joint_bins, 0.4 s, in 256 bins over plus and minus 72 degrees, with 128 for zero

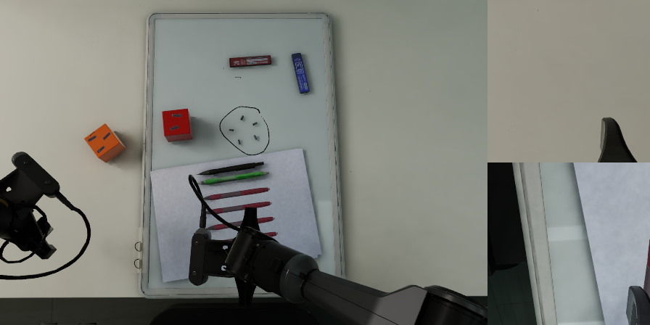R joints 62 109 -56 -3 41 -22, 152 -31 65, 1 0 -100, 99 -11 1, 9. L joints 9 85 -40 -5 50 54, 223 324 124, -1 -1 -100, -69 -73 1, 40. Camera 164 -17 865, 19 -2 -98, -4 -100 1

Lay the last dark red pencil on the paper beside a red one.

127 132 130 129 123 122 0 128 128 128 128 128 128 101
